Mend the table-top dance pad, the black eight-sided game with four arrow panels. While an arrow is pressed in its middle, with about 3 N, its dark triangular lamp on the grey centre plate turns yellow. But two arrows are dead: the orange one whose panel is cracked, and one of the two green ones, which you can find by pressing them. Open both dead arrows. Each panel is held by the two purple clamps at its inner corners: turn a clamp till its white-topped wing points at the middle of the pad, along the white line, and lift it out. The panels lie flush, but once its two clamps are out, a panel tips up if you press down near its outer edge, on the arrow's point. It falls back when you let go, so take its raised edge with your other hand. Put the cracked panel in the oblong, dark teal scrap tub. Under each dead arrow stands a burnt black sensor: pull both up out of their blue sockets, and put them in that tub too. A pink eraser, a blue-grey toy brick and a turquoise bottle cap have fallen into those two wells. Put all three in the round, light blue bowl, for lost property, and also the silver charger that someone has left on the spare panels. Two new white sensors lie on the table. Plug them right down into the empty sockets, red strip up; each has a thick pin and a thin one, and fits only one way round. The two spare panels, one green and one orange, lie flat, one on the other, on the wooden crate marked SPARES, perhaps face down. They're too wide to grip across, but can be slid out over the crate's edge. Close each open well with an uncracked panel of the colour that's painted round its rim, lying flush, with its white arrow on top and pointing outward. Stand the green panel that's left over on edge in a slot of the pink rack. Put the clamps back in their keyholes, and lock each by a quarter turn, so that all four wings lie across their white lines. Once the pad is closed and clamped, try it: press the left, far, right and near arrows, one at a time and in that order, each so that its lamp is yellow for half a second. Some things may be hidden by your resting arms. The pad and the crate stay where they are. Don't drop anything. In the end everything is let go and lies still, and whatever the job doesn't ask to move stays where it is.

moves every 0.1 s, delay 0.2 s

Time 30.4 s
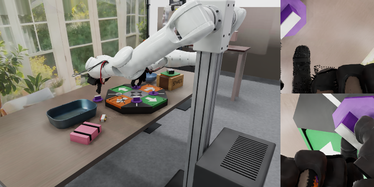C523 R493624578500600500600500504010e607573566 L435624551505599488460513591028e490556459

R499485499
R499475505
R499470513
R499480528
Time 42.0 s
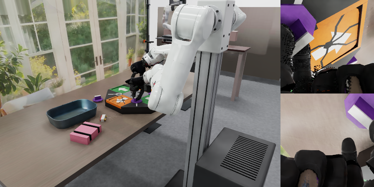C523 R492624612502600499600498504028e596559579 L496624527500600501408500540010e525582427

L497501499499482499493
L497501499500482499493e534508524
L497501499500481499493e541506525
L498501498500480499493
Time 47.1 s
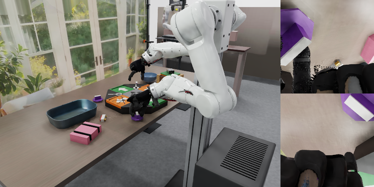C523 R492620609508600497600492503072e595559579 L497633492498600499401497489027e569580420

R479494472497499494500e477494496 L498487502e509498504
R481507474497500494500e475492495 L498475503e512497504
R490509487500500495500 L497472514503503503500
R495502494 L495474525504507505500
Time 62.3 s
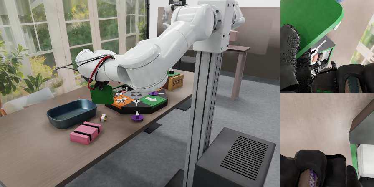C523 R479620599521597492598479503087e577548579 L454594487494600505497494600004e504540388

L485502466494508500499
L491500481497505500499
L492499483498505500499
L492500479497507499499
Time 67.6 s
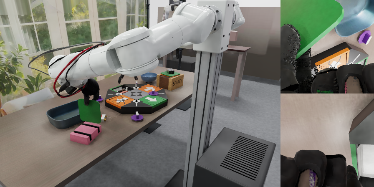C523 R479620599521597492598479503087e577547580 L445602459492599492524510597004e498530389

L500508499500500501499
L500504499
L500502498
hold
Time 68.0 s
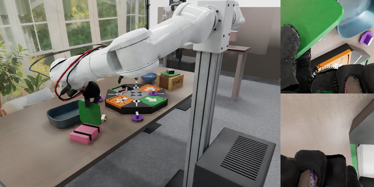C523 R479620599521597492598479503087e577547580 L446605459490599493524509597004e498531389

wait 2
L499504499
L500507499
L500506500
L500506500
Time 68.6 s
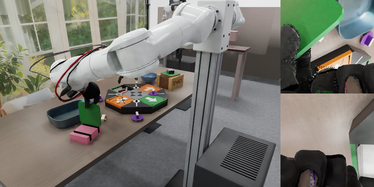C523 R479620599521597492598479503087e577547580 L446606459490599493524510597004e498531389

L500507500
L500506501
L500506500
L499507500
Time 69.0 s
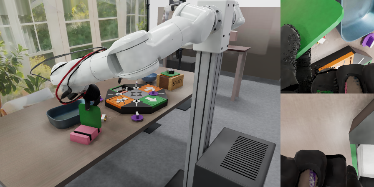C523 R479620599521597492598479503087e577547580 L446609459490599493524510597004e498533390

L499506500
L500506500
L500506500
L500506500
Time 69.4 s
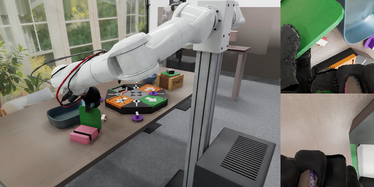C523 R479620599521597492598479503087e577547580 L446611459490599492524510597004e498534390

L500506500
L500506500
L500505500
L500503500
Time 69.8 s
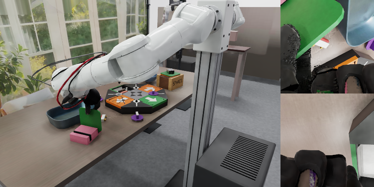C523 R479620599521597492598479503087e577547580 L446614459490599492524510597004e498536391

hold
hold
hold
R502499486498495505460 L500500500500500500527
R504498473497491510460 L500500500500500500527
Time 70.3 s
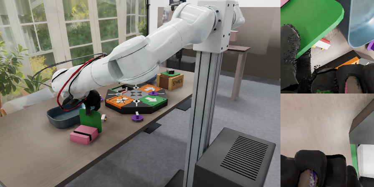C523 R479620599521597492598479503087e578547580 L446615459490599492524510597004e498536391

R508501466496489511462 L500500500500500500515
R509502464496488511480
R507502475498492506494
R507502474497492506500 L500491500
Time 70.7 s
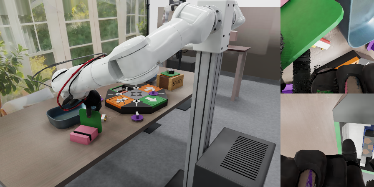C523 R479618588508599490598494516029e586549583 L446615459490599492524510597024e498536391

R506499468497489511500 L500483500
R507503475498492507500 L499485500
R508503474497492506500 L499483500
R506499467496489510500 L500477500
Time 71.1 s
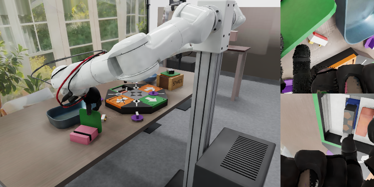C523 R481618577497599486595507529025e592552584 L446611459490599493524509597025e498534390

R506502474497492507500 L498481500
R506503475498492507500 L500481505
R506500468497489510500 L502475512499499499500
R506502474497492507500 L501479511
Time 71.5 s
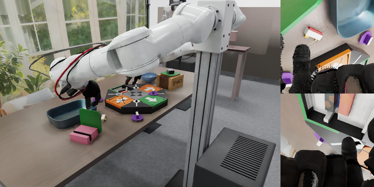C523 R483617568489598482591518538025e595553584 L446604459490599493524510597025e498530389

R505502478498494506500 L502497519499499500500
R505500475497492507500 L504510527497498499500
R506501471497491508500 L507512535498499498500
R503502482498495504500 L504506522
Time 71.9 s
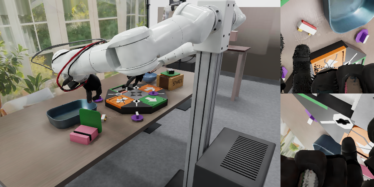C523 R485616557478594476581532549025e597555583 L447600465492599489522512597025e498531390

R503502481498494504500 L505507522500499498500
R503499475497492507500 L505512527498498498500e492513516
R504501471497491508500 L508514535498498497500e490514521
R503502481498495504500 L503508520
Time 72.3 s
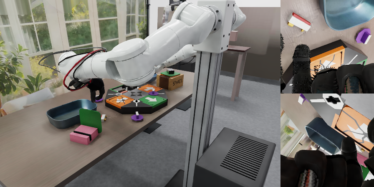C523 R486616549472591470573540556025e597556582 L449604476495599487520514597025e496539395

R503502483498495504500 L504508521499499498500
R503500479498493506500 L504512527497498498500
R504501475498493506500 L508514534498498497500e491512524
R502501484498496504500 L504507521e492500513
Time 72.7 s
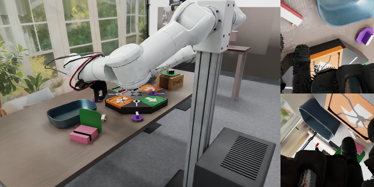C523 R487616542467588465563548560025e595558580 L450608486498599483518517597025e493544402

R501502493 L502508517498499499500
R500502497 L503510521497498499500
R500501497 L506510524
R501501497 L504508520499499498500e492498515
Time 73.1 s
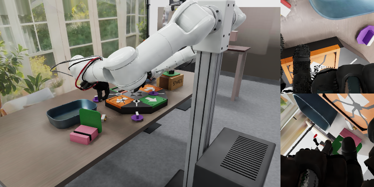C523 R488616537464585462558552562025e594559579 L452613496501598481516518597025e490547409

R501501497 L503506513e491492510
R501501497 L500505508
R500500497 L501505508498500500500
R500500497 L502504509
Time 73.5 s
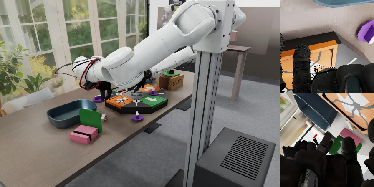C523 R488616537464585462558552562025e594559579 L454615503504598480515519597025e488548415

R500500498 L502503508499499499500e494494506
R500500498 L501503506e493491505
R500500498 L499504504
R500500498 L500503505
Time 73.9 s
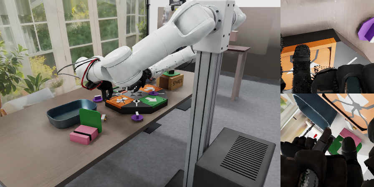C523 R488616537464585462558552562025e594559579 L455617507505598479514520597025e486548418

R500500498 L501502505
Le496494502
Le496494501
L499500498
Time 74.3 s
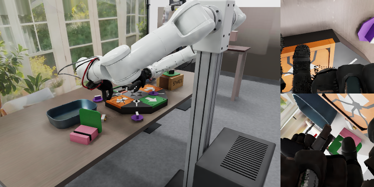C523 R488616537464585462558552562025e594559579 L455618509505598479514520597025e485547420

hold
hold
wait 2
L500500499500500499540
L500500499500500499540
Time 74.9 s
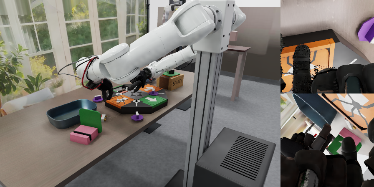C523 R488616536464585462558552562025e594559579 L455618508505598478514521597025e485546420

L500500500500500500538
L500500500500500500523
L500500500500500500509
hold
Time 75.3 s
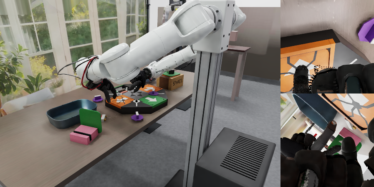C523 R488616536464585462558552562025e594559579 L455618508505597478514521597079e485546420

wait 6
L499508500
L499515500
L501514500
L501512500
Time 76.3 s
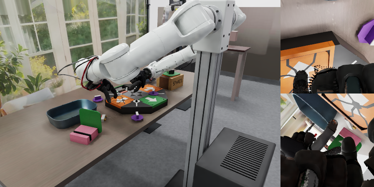C523 R488616536464585462558552562025e594559579 L454620508505598479514521597084e485546420

L500510501e496496505
L501510500e496495505
L500508499
L501507500
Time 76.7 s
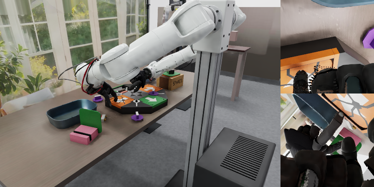C523 R488616536464585462558552562025e594559579 L454624508506598479514520597084e484547422

L502507501
L502508501
L502506500
L502504499
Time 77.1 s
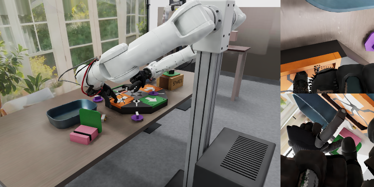C523 R488616536464585462558552562025e594559579 L454627509505598479514520597084e484547423

L501503499
L501503498
L501503498
L501503498
L501503498
L501503498
L501503499
L501502499
L501502499
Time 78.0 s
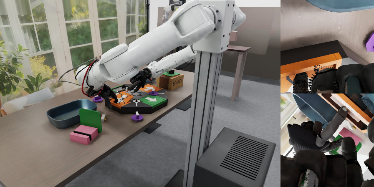C523 R488616536464585462558552562025e594559579 L454627509505598479514520597084e484547424

hold
Le498496501
Le498496501
hold
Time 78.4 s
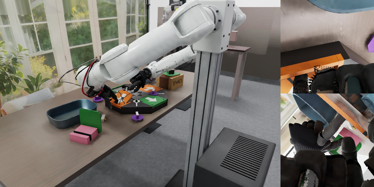C523 R488616536464585462558552562025e594559579 L454628509506598479514520597084e484547424

hold
hold
R497506496499500501500
R494510493498500503500
R495510493
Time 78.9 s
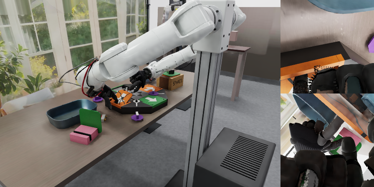C523 R488616536464585461558553562025e594560578 L454628509505598478514521597084e484546424

R495508494
R494505495
R495505495
R497503497
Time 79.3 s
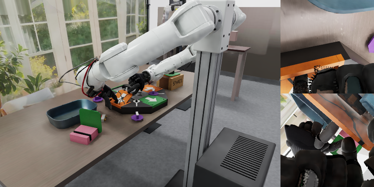C523 R486619534462584460557555562025e591562575 L454628509505597478514521597084e484546424

R497503498
R496504497
R495504496
R496504496
